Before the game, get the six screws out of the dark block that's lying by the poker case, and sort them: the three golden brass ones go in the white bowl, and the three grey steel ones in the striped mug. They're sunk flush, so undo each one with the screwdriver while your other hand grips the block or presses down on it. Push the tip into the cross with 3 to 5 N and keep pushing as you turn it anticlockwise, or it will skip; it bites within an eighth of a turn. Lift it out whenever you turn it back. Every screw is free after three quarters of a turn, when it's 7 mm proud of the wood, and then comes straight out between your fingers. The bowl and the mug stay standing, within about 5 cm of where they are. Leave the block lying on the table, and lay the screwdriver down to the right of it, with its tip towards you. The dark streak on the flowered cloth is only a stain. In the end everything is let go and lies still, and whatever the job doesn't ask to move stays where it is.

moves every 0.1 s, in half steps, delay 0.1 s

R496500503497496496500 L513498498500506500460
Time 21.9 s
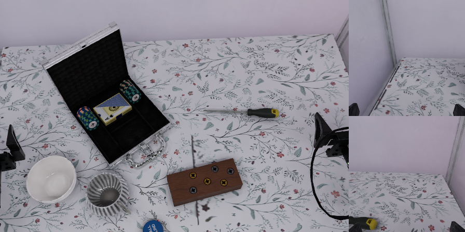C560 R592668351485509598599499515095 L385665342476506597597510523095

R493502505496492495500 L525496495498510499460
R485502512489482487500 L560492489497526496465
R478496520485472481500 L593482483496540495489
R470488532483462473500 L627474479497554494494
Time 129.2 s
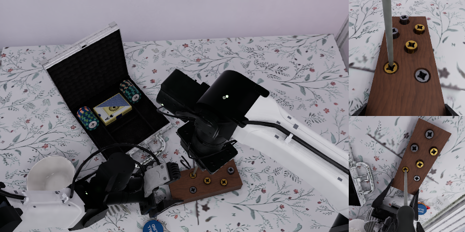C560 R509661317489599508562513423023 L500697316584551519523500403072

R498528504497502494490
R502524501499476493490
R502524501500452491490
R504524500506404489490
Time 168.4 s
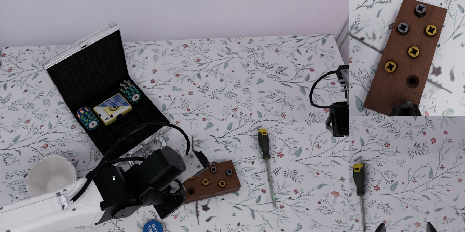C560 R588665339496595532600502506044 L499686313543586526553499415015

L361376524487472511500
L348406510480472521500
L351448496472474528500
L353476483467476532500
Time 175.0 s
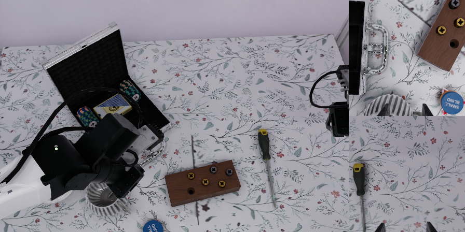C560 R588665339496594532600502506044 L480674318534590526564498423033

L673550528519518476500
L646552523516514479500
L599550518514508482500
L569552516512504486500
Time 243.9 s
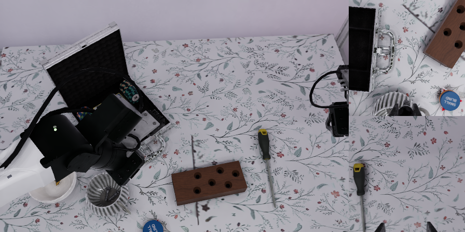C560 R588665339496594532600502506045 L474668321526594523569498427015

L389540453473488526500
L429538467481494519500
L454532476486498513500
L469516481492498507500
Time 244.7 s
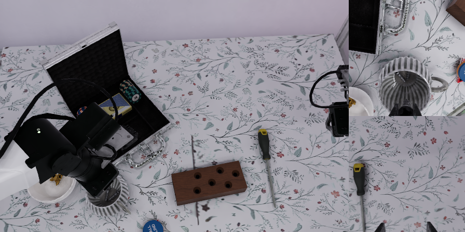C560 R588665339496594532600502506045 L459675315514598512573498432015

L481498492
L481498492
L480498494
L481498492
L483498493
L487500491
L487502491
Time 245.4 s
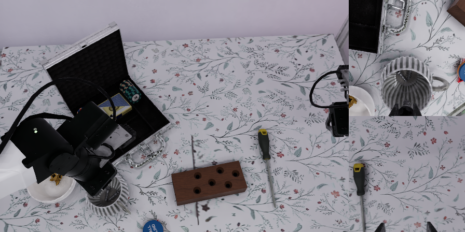C560 R588665339496594532600502506045 L458675315514598513574498433015

L487502491
L487502491
L487502491
L487502491
L488502493
L489502494
L495500497
hold
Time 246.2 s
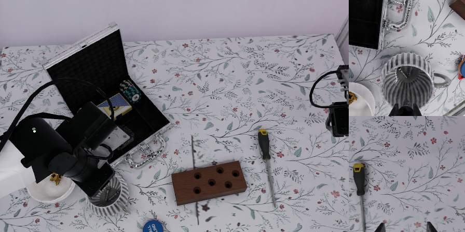C560 R588665339496594532600502506045 L457675314513599511574498433015

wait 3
L500506500
L500514500
L500534500
L504550502
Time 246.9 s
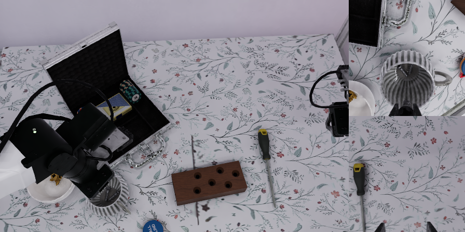C560 R588665339496594532600502506045 L456676313511599510574498433015

L508566506
L512574511505502494500
L517574516507502495500
L520572517507502495500
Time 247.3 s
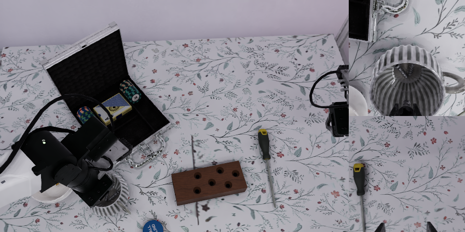C560 R588665339496594532600502506045 L454686311510599508574498433015

L521556520507502495500
L520550517505502496500
L516538513
L514528512
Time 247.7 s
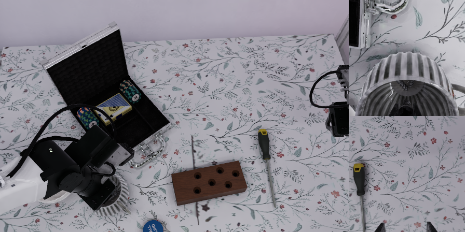C560 R588665339496594532600502506045 L455692312512599510574498433015

L511522508501502498514
L511522506500502500508
L507522504
L507522504
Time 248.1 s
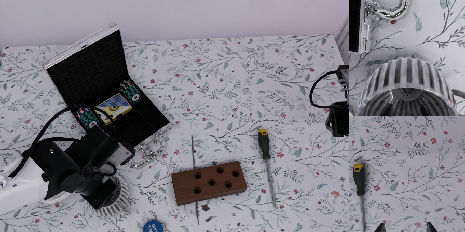C560 R588665339496594532600502506045 L456693313513598512574498433025

L505522503
L505522503
L506522501
L506512501
L506500501
L506470501
L505440503
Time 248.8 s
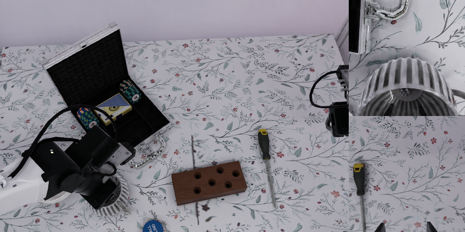C560 R588665339496594532600502506045 L455693313513599511574498433023

L505398503504502497537
L503370499509502491537
L491360486514502487522
L484362478518502482500
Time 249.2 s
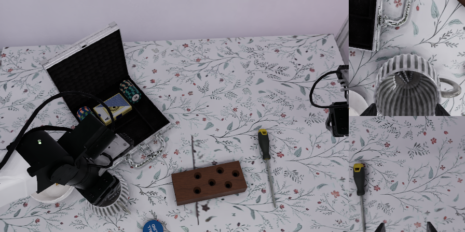C560 R588665339496594532600502506045 L456679313515598514574498433059

L484394478516502486500
L489424483513502489500
L498460495508502493500
L505482503
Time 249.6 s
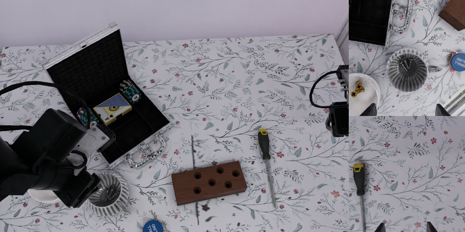C560 R588665339496594532600502506045 L453662310523595522574498432059

L510490507
L511492508
L511492508
L511492508
L511492508
L511492508
L511492508
L510494507
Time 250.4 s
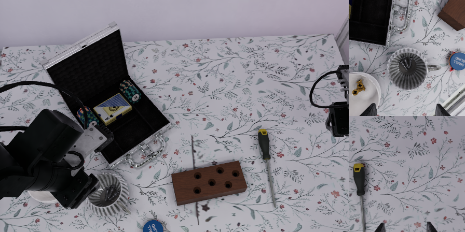C560 R588665339496594532600502506045 L453661310523594523573498432059

L508498506
L504504505
L504504505
L504504505
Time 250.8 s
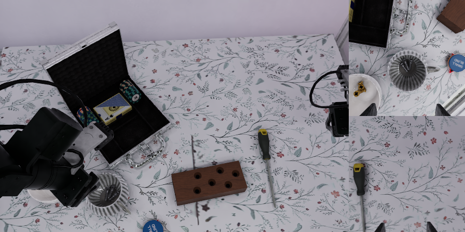C560 R588665339496594532600502506045 L453660310524594524573499432059

L505504503
L505504503
L505506503
L504504505
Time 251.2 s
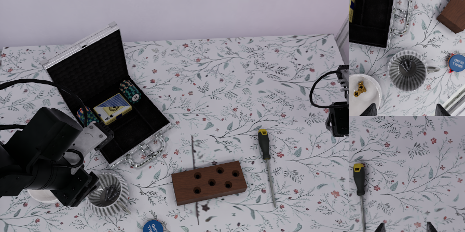C560 R588665339496594532600502506045 L453660310524594524573499432059

L504504505
L504506505
L505506503
L505506503
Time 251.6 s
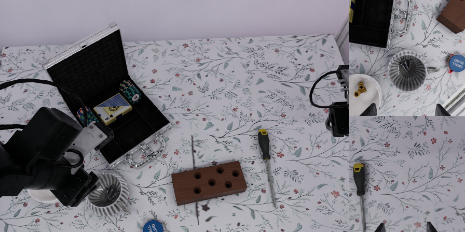C560 R588665339496594532600502506045 L453660310524594524573499432059

L505506503
L505506503
L505506503
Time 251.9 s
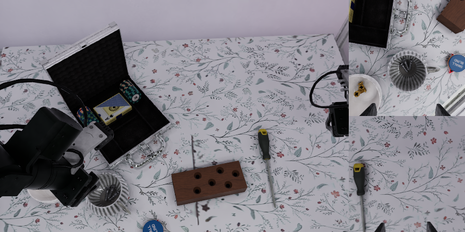C560 R588665339496594532600502506045 L453660310524594524573499432059

L504506505
L503506504
L503506504
L505504503
L504504502
L503504504
done
